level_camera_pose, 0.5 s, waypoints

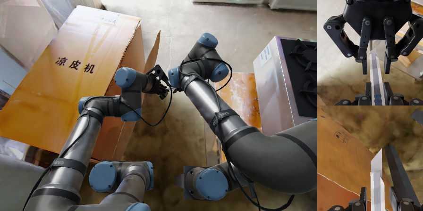R 91 755 438, -36 91 -19, 49 1 -87, 35. L 47 727 415, 54 79 29, 48 0 -88, 20. Camera 1052, 1 91 41, 100 -2 0
R523689360464591481549501413035 L512682354554579529548500412020

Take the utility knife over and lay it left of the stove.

R523688360464591481549501413000 L512682354554579529548500412000
